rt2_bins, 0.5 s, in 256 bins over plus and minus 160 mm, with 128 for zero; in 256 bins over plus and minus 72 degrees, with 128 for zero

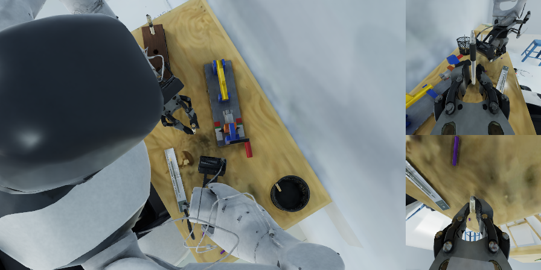R 190 -186 21, 2 4 -100, 79 -61 0, 14. L 245 3 115, 26 -97 -1, -97 -26 0, 10. Camera 155 -197 1359, 8 14 -99, 86 -51 0

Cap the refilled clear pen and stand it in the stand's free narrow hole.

0 150 158 174 164 100 121 255 128 128 128 128 128 128 255
